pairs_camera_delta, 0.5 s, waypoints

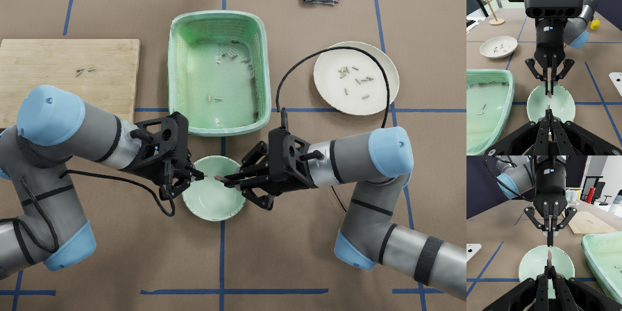R -3 51 746, -82 19 53, 1 -94 35, 11. L -70 38 725, 56 30 77, 0 93 -36, 4. Camera 796, 1 -35 -94

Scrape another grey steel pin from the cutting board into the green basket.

R: position x=+0 y=+0 z=+0 grip=-11 | L: position x=+12 y=+3 z=+0 rotation rx=+0.3 ry=+0.4 rz=+0.1 grip=-3
